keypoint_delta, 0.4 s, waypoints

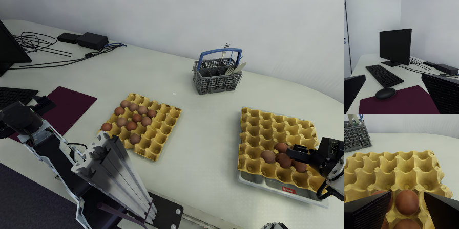R 446 498 241, 24 64 73, 95 0 -31, 50. L -514 402 353, -76 2 65, 65 -2 76, 88. Camera 627, 0 79 62, 100 0 0

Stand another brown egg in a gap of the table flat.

R501518501503502497495502500 L500500500500500500500499500
